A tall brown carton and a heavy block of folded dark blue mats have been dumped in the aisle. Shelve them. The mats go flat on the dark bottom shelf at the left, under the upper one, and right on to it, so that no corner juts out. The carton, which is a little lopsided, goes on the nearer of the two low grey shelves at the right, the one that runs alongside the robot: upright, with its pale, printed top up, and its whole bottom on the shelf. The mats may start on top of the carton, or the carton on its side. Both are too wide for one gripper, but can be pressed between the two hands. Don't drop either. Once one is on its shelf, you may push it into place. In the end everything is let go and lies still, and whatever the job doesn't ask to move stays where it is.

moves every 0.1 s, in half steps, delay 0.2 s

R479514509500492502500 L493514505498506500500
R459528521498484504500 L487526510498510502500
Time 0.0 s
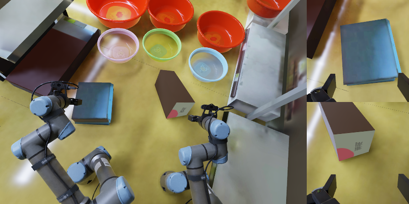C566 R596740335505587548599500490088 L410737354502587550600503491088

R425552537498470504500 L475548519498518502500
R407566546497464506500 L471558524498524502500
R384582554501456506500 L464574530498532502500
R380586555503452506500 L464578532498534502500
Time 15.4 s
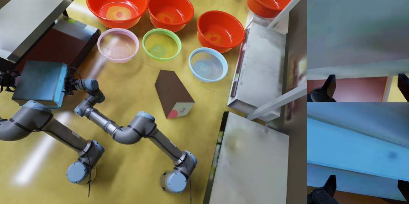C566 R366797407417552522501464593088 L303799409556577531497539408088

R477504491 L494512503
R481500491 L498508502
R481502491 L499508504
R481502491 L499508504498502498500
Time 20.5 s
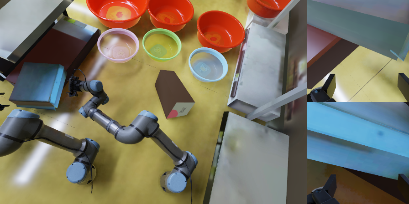C566 R373800406417552521501464593088 L280804377545577545546523414088

R516486500 L535490444495450491500
R518486500 L556490445495444489500
R520486501 L567490448498440488500
R518488500 L576492459500446488500
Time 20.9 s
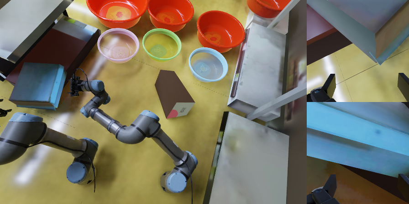C566 R376799406417552521501464593088 L286803365533577554572516433088

R516488500 L574494471502452488500
R514488500 L575496481504460488500
R516488502 L578498486506460489500
R518488500 L588500491507462489500
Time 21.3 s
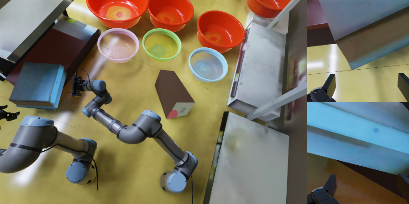C566 R379797406417552521501464593088 L299802358520575563591509460088

R520486501 L597502496507460489500
R522484499 L594502504507466489500
R524484501 L587502511509470491500
R522486499 L562502520507480495500
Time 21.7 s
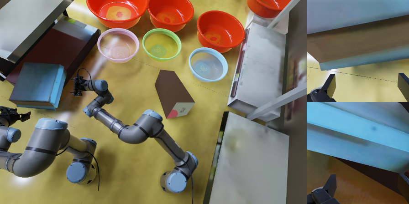C566 R382796406417552521501464593088 L313802357510572569598504482088

R520488501 L547502524506486497500
R514490500 L521500523502494498500
R510490499 L512500518
R504492499 L503498508
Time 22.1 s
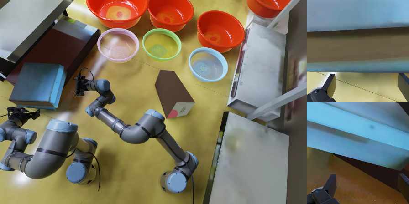C566 R386795405417552521501464593088 L326802360502568573600500497088

R502494500
R500494502
R500494502
R500496500
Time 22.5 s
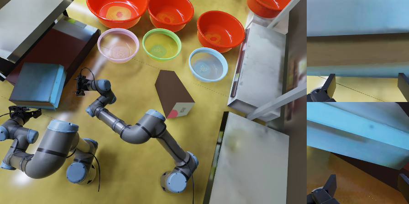C566 R387794405417551521501464593088 L328802362502568573600500498088

hold
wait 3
L500500512
L503498525500502498500
L505498537
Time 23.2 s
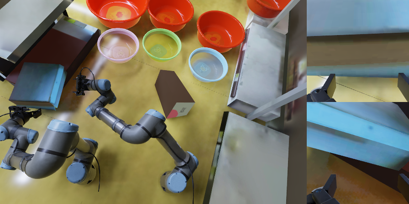C566 R387793405417551521501463593088 L327802362502568573600500498088

L507496537
L503498541
L496500544
L489502553
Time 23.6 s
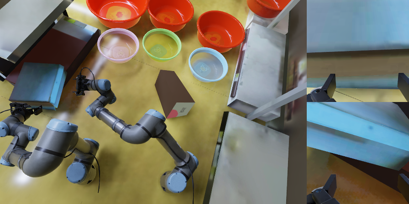C566 R387793405417551521501463593088 L328801368503568573600499497088

L488502563
L487502573
L486502581
L485502583
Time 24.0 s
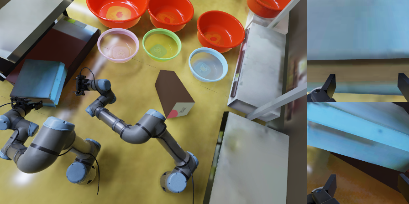C566 R387793405417551521501463593088 L326801378503568573600499497088

L485502583
L487502583
L485502585
L485502585
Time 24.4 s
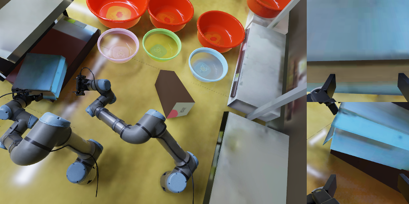C566 R387793405417551521501463593088 L323801393503568573600499497088

L483502583502502500500
L478502580502508500500
L472502579500514500500
L470502579500518500500
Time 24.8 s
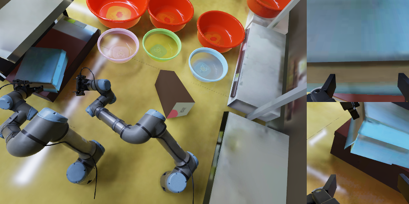C566 R387793405417551521501463593088 L320801408503567574600499496088

L472504579500518500500
L474504579500518498500
L476504580500520498500
L477502582500520500500
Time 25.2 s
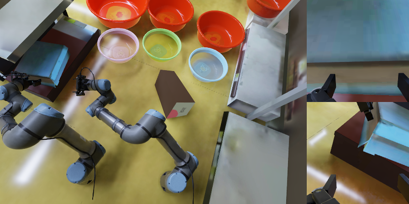C566 R387793405417551521501463593088 L314801422511567573599500486088

L479504582500518500500
L483504583500518500500
L485504583500518498500
L488504577500518500500
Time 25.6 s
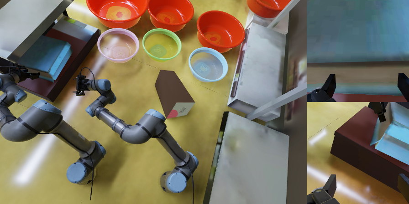C566 R387793405417551521501463593088 L310801435518568571597500476088

L491504571500516500500
L497506558500512500500
L502504551500508498500
L506506535
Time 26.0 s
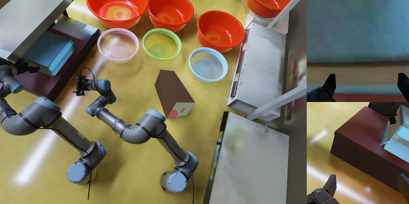C566 R387793405417551521501463593088 L307801449526568569594500465088

L507504525
L506504513
L503504506
L502504502
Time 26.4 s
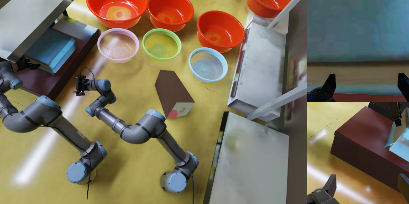C566 R387793405417551521501463593088 L307801456528567568593499462088

L502504502
L502504502
L502504500
hold
hold
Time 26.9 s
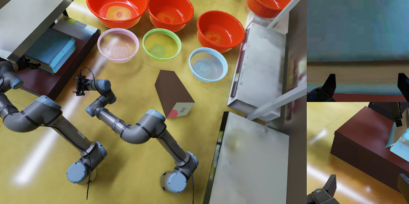C566 R387793405417551521501463593088 L307801457529567568593499462088

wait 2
L499500494
L496500485
R502500500 L489498472
R506500501498502500500 L485494464
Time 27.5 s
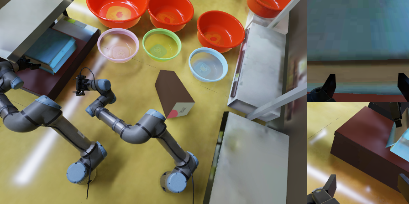C566 R387793405417551521501463593088 L307802456529567568592499462088

R529496508492506497500 L502492454496498498500
R553490515486510496500 L519490448493498495500
R580486522481514493500 L536488440491498495500
R590484524478516495500 L539488434491500495500
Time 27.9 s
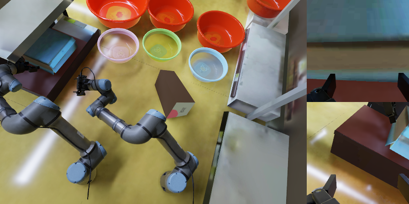C566 R390793406418553521503466594088 L307802450529568567593497462088

R613480531474520495500 L556488427491500495500
R627476535471522494500 L567484422492502497500
R644474537469526494500 L585486422492504499500
R650474538468528496500 L590488427494506499500
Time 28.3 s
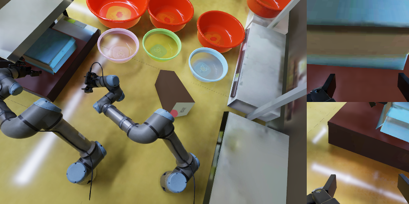C566 R407790411422559522512479597088 L316801438532571563592491463088

R654474538470530496500 L603492435494508499500
R654474538470528498500 L610494442494508501500
R654476538470530498500 L617496453494512501500
R656478538470530500500 L621500457494512501500
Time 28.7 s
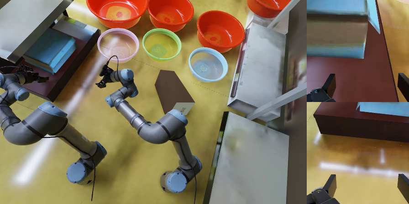C566 R435785418428565523529498596088 L334799425535573559591489460088

R654478538472532500500 L626504464496514501500
R655478536471532502500 L629506466496516503500
R655478536471532502500 L632506475496518503500
R657478536471532502500 L634506477494520503500
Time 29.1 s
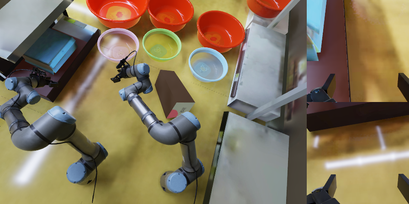C566 R463781425433570524547515587088 L356800417539575553587488453088

R657478536473532505500 L638508480494520501500
R657476536473534505500 L638508480494520501500
R655480534475534507500 L641510482494522501500
R655480532475534507500 L641508484492522503500
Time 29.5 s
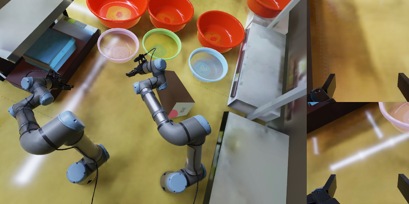C566 R489777431436573525562529573088 L378802414544577546582487444088

R657482530475534509500 L643508486492524503500
R655482530473534509500 L641508486490522503500
R652488526475534509500 L639508486490524501500
R648498523475532509500 L635506487490522501500
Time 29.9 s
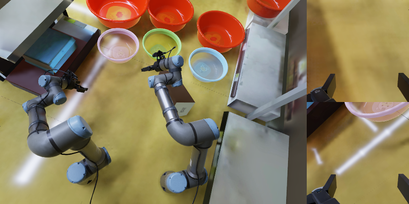C566 R517774437439574527574542553088 L404803411549580536573485434088

R651504520474534511500 L639502488490524503500
R653506520474534513500 L643504488489522505500
R655514514472536515500 L651504487487524504500
R658520510472536515500 L655504488488524502500
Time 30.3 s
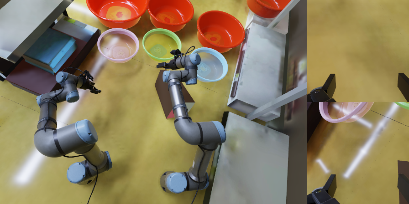C566 R545772441440575528580553529088 L430805408553582523563481425088

R653532502470538516500 L659502488485524504500
R648538497470536516500 L659502488487522504500
R632550491467536518500 L657502490487518506500
R621558487467534520500 L652502491489518505500
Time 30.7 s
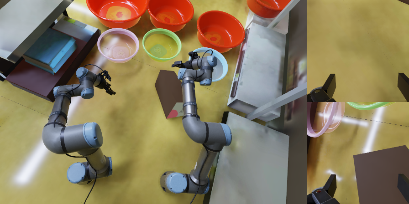C566 R577775443440574528577564496088 L462806406553585506550475417088

R601570481467534522500 L652500493489516505500
R594574478467532522500 L654500494491514505500
R572584471465532524500 L656502494492512503500
R561592466463530523500 L656504492494510503500
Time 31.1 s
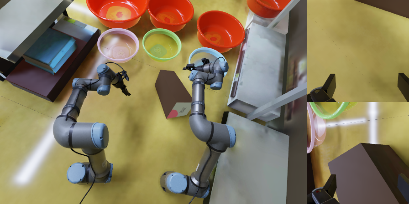C566 R599785440436572527564569467088 L491806404551586494541470414088

R540596459461530523500 L658504492494510501500
R528596457461528523500 L660504493496508501500
R508586457465524522500 L642508494496506499500
R497576461469520520500 L628508492498504500500
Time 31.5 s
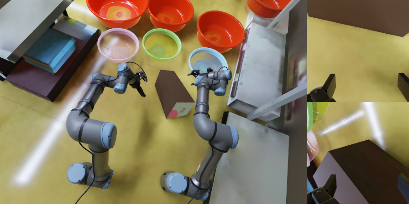C566 R609801433431569523545566440088 L520806403549586487535467412088

R486558466478514515500 L601506495498504498500
R482546471482510512500 L583506497
R480526479489506507500 L552504501
R482512486494504503500 L536504503
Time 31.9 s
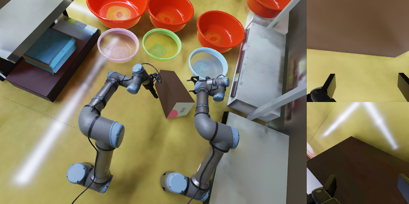C566 R608813426426564520530558424088 L543808402549586484532466412088

R489502494 L516500504
R494500497 L506500503
hold
hold
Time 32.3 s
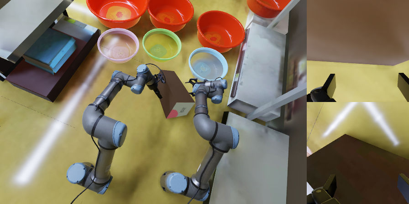C566 R606816424425563519527556422088 L549808402549586484532465412088

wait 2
R488502498 L513504508
R476504495 L526508514
R469504492 L536512515502500500500
R469504490 L537514513504502501500
R471504490 L536514515
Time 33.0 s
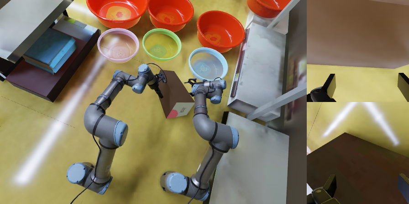C566 R603816423425563519527556421088 L552809403549586484532466412088

R469504490 L538514515504500501500
R477500493 L529508512
R483500494 L519506507
R488498496 L511502506
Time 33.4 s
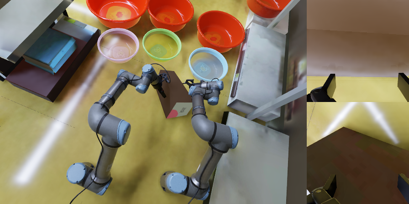C566 R598817422425563519527556422088 L557811406549586486531467411088

R486498496 L512504504
R490498497 L510502503
R492498497 L510502501
R494498499 L506500501
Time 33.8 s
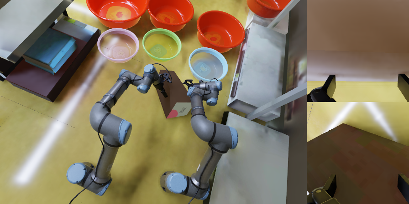C566 R596817421425563519527556421088 L560812407549586487532468411088

R494500499 L504500499
R494500499
R494500499
R494500499
R494500499
R494500499
R494500499
R494500499498500502500
R494498499 L504500499500502500500
R494498499 L504500501
R494500501 L506500501
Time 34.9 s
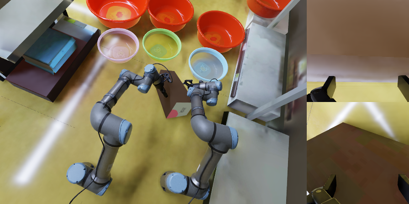C566 R595817421425564520527556421088 L561812407548586486532468411088

R494498501 L506500501
R494496501 L506498499
R494496501 L504496499
R494494501 L506496499
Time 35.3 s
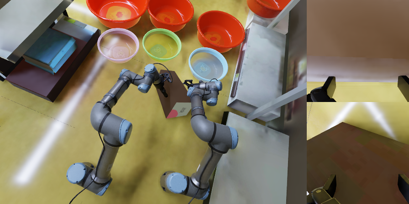C566 R595817421425564519526555421088 L561812407548587486532468411088

R494494501 L506494499
R494492501 L506492499
R494492501 L506492499
R494490501 L506490499
R494490501 L506490499
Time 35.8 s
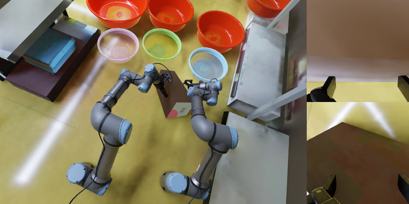C566 R595816420425564519526555421088 L561812407548587486532468411088

R494488501 L508488501
R494488501 L508488501
R494488501 L508486501
R494488501 L506486499
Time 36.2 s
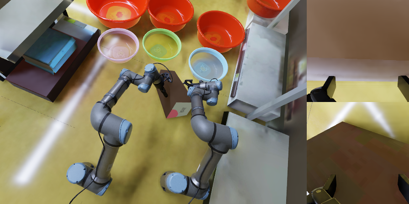C566 R595816420425564519526555421088 L561811407548587486532468411088

R494484501 L506482499
R494478501 L506476499
R494474501 L506472499
R494470503 L506466501
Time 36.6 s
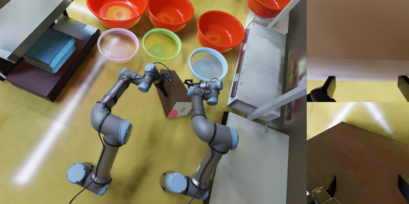C566 R595815420425564519526555421088 L561810407548587486532468411088

R494466501 L506464501
R494466501 L506464501
R494468501 L506468499
R494480503 L506478499
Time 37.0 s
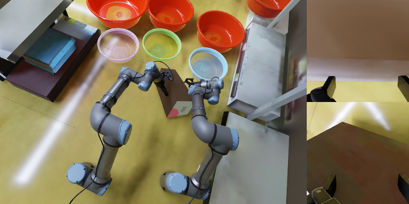C566 R595810420425564519526555421088 L561806407548587486532468411088

R494488501 L506486499
R494494501 L506492499
R494494501 L506492499
R494494501 L506492499
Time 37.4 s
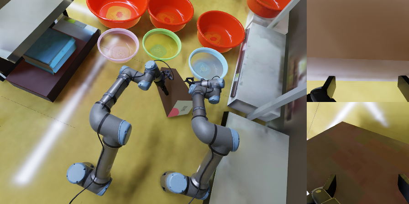C566 R595807420425564519526555421088 L561803407548587486532468411088

R494494501 L508492499
R494494501 L508492499
R494494501 L506492499
R494494501 L506494499
R494494501 L506494499
R494494501 L506494499
R494494501 L506494499
R494494501 L506494499
R494494501 L506494499
R497484494 L511484491500502498500
R502474484 L516474484501504496500
R513456463498500500500 L527454461
R521446450 L533442446499500496500
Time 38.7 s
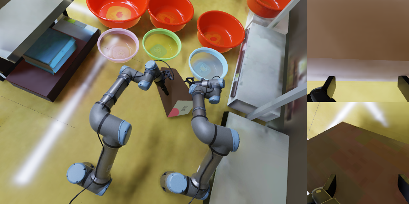C566 R596806420425564519526555421088 L561802407548587485531468411088

R528434427498498500500 L543430421
R533430414500496500500 L546428407499498496500
R525446429 L538446422
R514466455 L527464451
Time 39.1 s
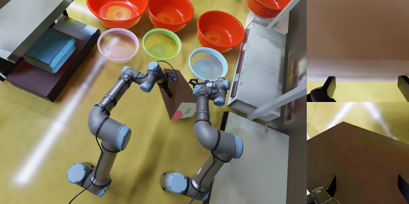C566 R601797410426564518527554420088 L566793396549586484531466411088

R505480474498500500500 L518478472
R505480474 L518478470501500496500
R505480474 L518478470
R505482474500498500500 L518478470
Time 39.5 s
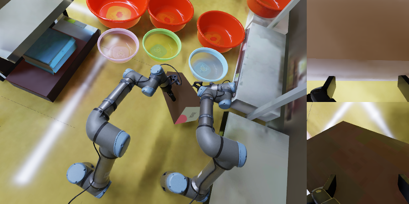C566 R605791401426565517528553420088 L570787387550585485531466411088

R505480474 L518478470
R505482476 L518480472
R505482474 L518480470501500496500
R505484474 L518480470
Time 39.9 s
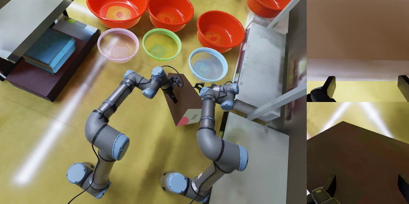C566 R607788396427566517529553420088 L572784383550585485531466411088

R506482472500498500500 L518480468
R505482474 L518480468
R506482472 L518480468501500496500
R505482474498498500500 L518480470
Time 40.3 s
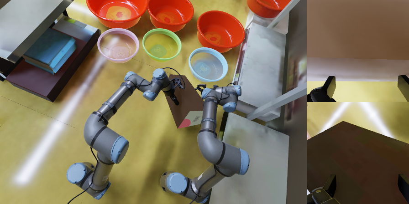C566 R608785392427566517529553420088 L574782378551585485531465412088

R506484472 L518480468
R505484476 L518480472501500496500
R505484474 L516480470
R507484475500498500500 L518480470499498496500
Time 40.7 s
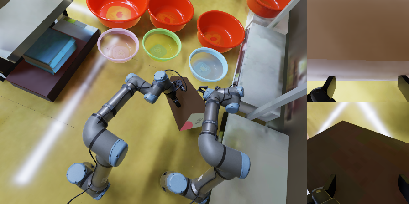C566 R610782387427567515531552420088 L576780373552584485531465412088

R508484473 L518480468
R507484475498498498500 L518480468
R505482474 L516480470
R506484472 L516480470
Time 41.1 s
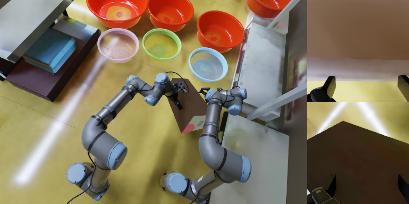C566 R613780382427567515532552420088 L578777368553584484532463413088

R508482473 L518480470501500496500
R507486475 L516482470
R507486475498498500500 L516482470
R505486474 L516482470499500496500
